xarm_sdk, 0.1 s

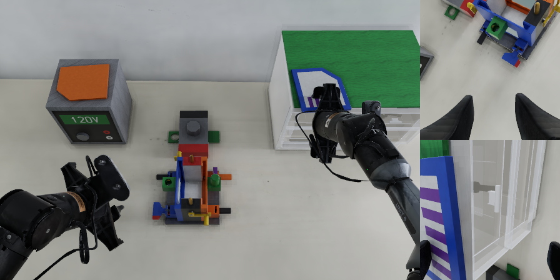R 435 -236 226, 63 2 -78, -78 0 -63, 99. L 227 192 256, 44 -19 -87, -78 -57 -27, 36. Camera 4 4 865, 51 0 -86, 1 -100 0
right.set_servo_cartesian([434.7, -235.6, 225.9, -140.8, 0.6, -89.3])
right.set_gripper_position(850)
left.set_servo_cartesian([226.9, 192.2, 255.9, -162.9, -23.8, -60.7])
left.set_gripper_position(307)

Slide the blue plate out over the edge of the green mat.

right.set_servo_cartesian([419.5, -230.8, 215.2, -142.8, 0.3, -89.3])
right.set_gripper_position(847)
left.set_servo_cartesian([227.0, 192.2, 256.0, -162.9, -23.8, -60.7])
left.set_gripper_position(309)
